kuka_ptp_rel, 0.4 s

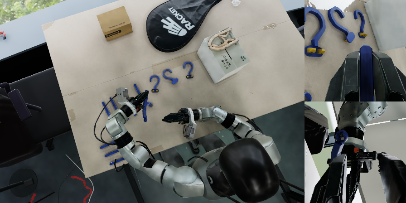R joints -27 -13 33 -1 -60 -37 -5, 225 112 133, 20 96 21, 5 -22 97, 27. L joints -55 51 -1 37 -51 80 -53, 354 148 113, 42 -85 -33, -29 -47 84, 10. Camera 172 190 942, 17 -7 -98, -36 -93 0

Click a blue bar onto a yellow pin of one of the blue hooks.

R: PTP_REL {A1 -0.32, A2 0.26, A3 0.01, A4 0.67, A5 -0.05, A6 -0.20, A7 -0.33}
R: GRIP(25.5)
L: PTP_REL {A1 0.69, A2 0.26, A3 -4.75, A4 -0.10, A5 -9.50, A6 1.28, A7 -6.31}
L: GRIP(0.0)
